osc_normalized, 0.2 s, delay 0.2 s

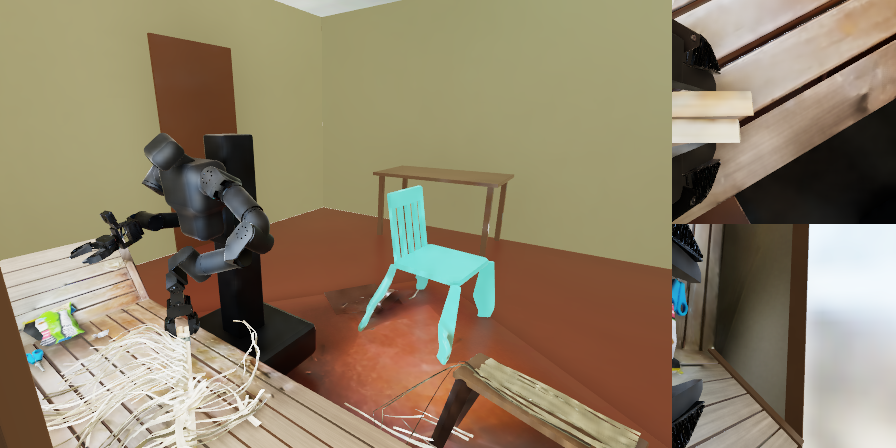R 382 -230 265, 97 12 -23, 13 -99 1, 82. L 209 181 15, -10 -19 -98, -87 50 0, 43. Camera 802 1329 790, -77 -57 -28, -59 81 0

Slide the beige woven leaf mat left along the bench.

[0.000, 0.000, 0.000, 0.000, 0.000, 0.000, -1.00, -0.002, 0.147, 0.000, -0.010, 0.001, -0.007, 0.26]
